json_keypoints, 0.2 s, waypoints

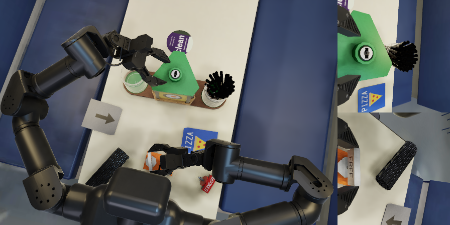R 157 6 95, -23 67 -71, 95 32 -1, 72. L 481 20 250, 2 -70 -71, -100 -5 2, 74. Camera 166 -68 1259, 17 4 -98, 22 -98 -1
{"right": {"points": [185.1, -74.3, 180.3, 113.7, -9.1, 95.6, 200.6, 20.6, 95.0]}, "left": {"points": [478.2, 104.1, 335.4, 434.0, 17.5, 250.7, 527.9, 22.6, 248.7]}}

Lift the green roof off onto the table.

{"right": {"points": [185.3, -74.2, 175.1, 133.5, -2.4, 90.2, 181.2, 13.8, 89.9]}, "left": {"points": [478.2, 104.1, 335.5, 433.6, 17.6, 250.8, 528.3, 22.7, 248.8]}}
